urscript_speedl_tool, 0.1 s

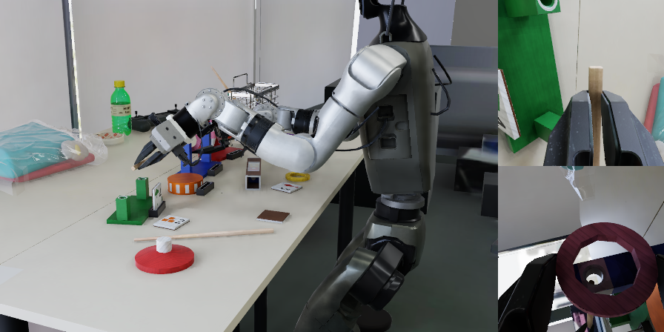R -129 312 1320, -95 23 -22, 25 96 -7, 55. L -202 302 1079, -76 65 -3, -64 -74 19, 7. Camera 400, 0 27 96, 100 0 0

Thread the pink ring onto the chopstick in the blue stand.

speedl(in_tool([-0.012, 0.002, 0.008, 0.00, 0.00, 0.00]), a=5) # right
rq_move(120) # right
speedl(in_tool([-0.038, -0.005, -0.011, 0.00, 0.00, 0.00]), a=5) # left
rq_move(255) # left
